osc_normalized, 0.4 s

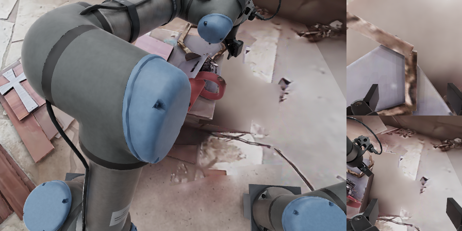R 373 -358 639, 50 2 -86, 3 -100 -1, 87. L 558 -127 235, -1 0 -100, -68 -73 1, 87. Camera 74 -4 959, 29 5 -96, 6 -100 -4

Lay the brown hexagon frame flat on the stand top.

[0.000, 0.000, 0.000, 0.000, 0.000, 0.000, -1.00, 0.002, 0.002, 0.489, 0.001, -0.006, 0.000, -1.00]
